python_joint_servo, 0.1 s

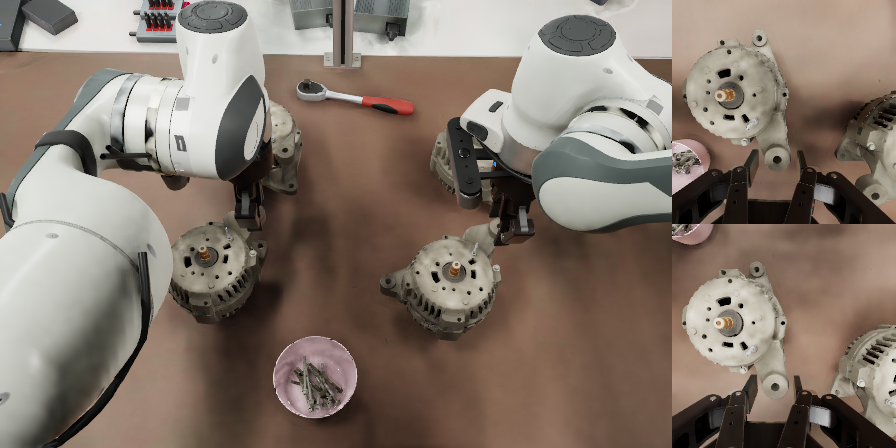R joints -19 22 53 -122 -24 132 -45, 479 -227 157, 0 0 -100, 100 5 0, 44. L joints 84 -50 -111 -103 -51 114 -101, 499 130 155, 0 1 -100, 100 4 0, 48. Camera 0 0 911, 53 1 -84, 2 -100 0
right.servo_j([-0.330, 0.380, 0.925, -2.122, -0.422, 2.312, -0.786])
right.gripper.move(0.044)
left.servo_j([1.472, -0.871, -1.938, -1.795, -0.896, 1.992, -1.763])
left.gripper.move(0.048)

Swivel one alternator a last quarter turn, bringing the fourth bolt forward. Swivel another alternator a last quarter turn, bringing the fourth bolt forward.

right.servo_j([-0.328, 0.381, 0.922, -2.120, -0.422, 2.311, -0.781])
right.gripper.move(0.004)
left.servo_j([1.474, -0.873, -1.940, -1.792, -0.898, 1.994, -1.756])
left.gripper.move(0.006)
